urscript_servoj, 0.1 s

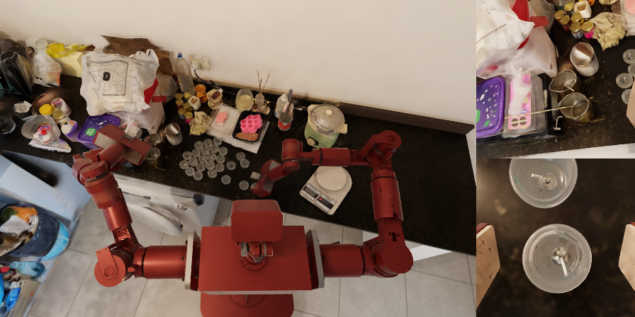R joints 2 82 -1 -95 83 66 20, 351 -34 53, 15 39 -91, 93 -36 0, 57. L joints -23 69 -55 -116 -79 139 -45, 387 377 400, 78 1 -63, -33 -85 -41, 74. Camera -110 32 1137, 48 1 -88, -1 -100 -1
servoj([0.0346, 1.4393, -0.0177, -1.6572, 1.4560, 1.1471, 0.3553]) # right
rq_move(59) # right
servoj([-0.3937, 1.2004, -0.9656, -2.0288, -1.3828, 2.4331, -0.7848]) # left
rq_move(0) # left

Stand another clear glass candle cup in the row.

servoj([0.0367, 1.5378, 0.0192, -1.5143, 1.4936, 1.1743, 0.2656]) # right
rq_move(57) # right
